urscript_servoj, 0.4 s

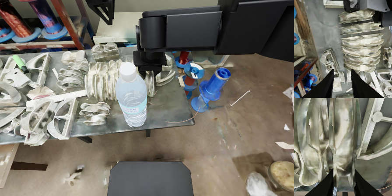R joints -78 7 96 -90 -110 -76 57, 537 20 76, 0 1 -100, 11 -99 -1, 30. L joints 100 -27 -108 61 92 -59 -68, 648 147 222, -1 -14 -99, -100 3 0, 29. Torso joints 20. Base. Camera 219 25 456, 50 0 -87, 1 -100 0
servoj([-1.3668, 0.1217, 1.6709, -1.5754, -1.9232, -1.3323, 0.9993]) # right
rq_move(178) # right
servoj([1.7472, -0.4626, -1.8925, 1.0608, 1.6107, -1.0341, -1.1795]) # left
rq_move(181) # left
set_torso([0.020])
set_base([0.000, 0.000, 0.0000])

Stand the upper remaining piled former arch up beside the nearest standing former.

servoj([-1.3668, 0.1141, 1.6800, -1.5633, -1.9303, -1.3324, 1.0007]) # right
rq_move(255) # right
rq_move(178) # left
set_base([0.000, 0.000, -0.0001])
